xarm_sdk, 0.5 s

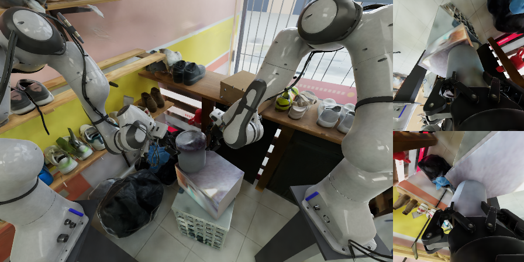R 377 -70 -45, 20 48 -85, -97 -5 -25, 83. L 356 82 -46, 12 -54 -83, 98 22 0, 82. Camera -235 0 624, 73 -3 -69, -6 -100 -2
right.set_servo_cartesian([376.9, -70.1, -44.6, -163.7, 27.3, -79.3])
right.set_gripper_position(790)
left.set_servo_cartesian([355.9, 81.9, -46.0, 179.8, 33.6, 102.6])
left.set_gripper_position(790)

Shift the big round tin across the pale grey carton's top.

right.set_servo_cartesian([379.8, -40.1, -7.4, -161.2, 28.8, -77.4])
right.set_gripper_position(793)
left.set_servo_cartesian([363.3, 53.0, -6.5, 177.9, 37.4, 101.5])
left.set_gripper_position(793)
